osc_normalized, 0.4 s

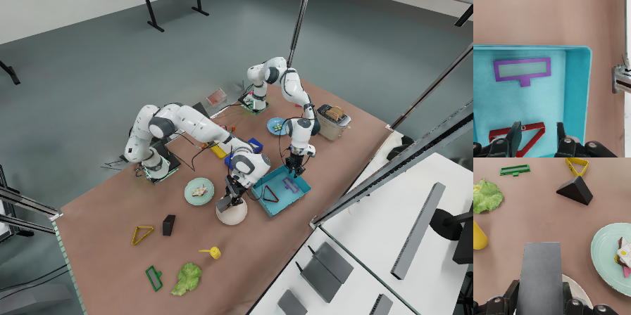R 564 -352 192, -16 -59 -79, -96 29 -2, 45. L 713 52 200, 25 -20 -95, 95 -14 28, 38. Camera 871 -572 1204, -40 38 -83, 68 73 0

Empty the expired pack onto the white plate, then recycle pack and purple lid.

[0.028, 0.055, -0.001, 0.016, 0.079, 0.181, 0.86, -0.054, 0.135, 0.016, 0.015, -0.002, -0.048, -0.85]
